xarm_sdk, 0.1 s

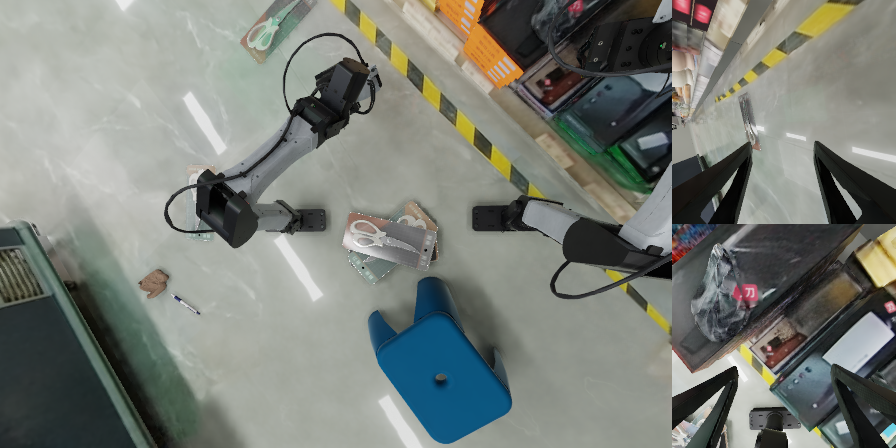R 278 -356 307, 44 0 -90, -1 -100 0, 98. L 350 134 145, 69 9 -72, -66 -32 -68, 66. Camera 23 -4 853, -4 21 -98, -2 -98 -21
right.set_servo_cartesian([277.8, -355.6, 307.4, -179.8, -26.2, -0.6])
right.set_gripper_position(850)
left.set_servo_cartesian([349.6, 133.5, 145.2, -136.8, -9.1, -72.8])
left.set_gripper_position(569)

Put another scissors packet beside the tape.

left.set_servo_cartesian([261.4, 102.3, 132.5, -148.2, -11.4, -78.7])
left.set_gripper_position(679)
